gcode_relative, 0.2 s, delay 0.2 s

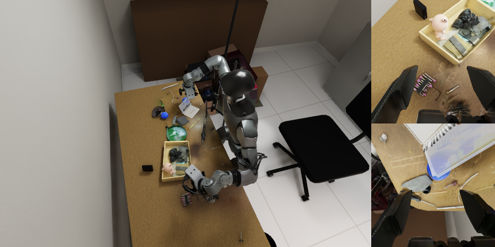R 185 -364 82, 0 -27 -96, 100 9 -2, 70. L 284 249 132, 41 -55 -72, -80 -60 1, 72. Camera 378 626 1079, -11 -59 -80, -98 17 1

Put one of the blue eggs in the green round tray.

T1 G91 G1 X-0.3 Y-0.3 Z0.2 A0.1 B-0.1 C-0.2 S70.2
T2 G91 G1 X0.0 Y0.0 Z0.0 A0.0 B0.0 C0.0 S72.5
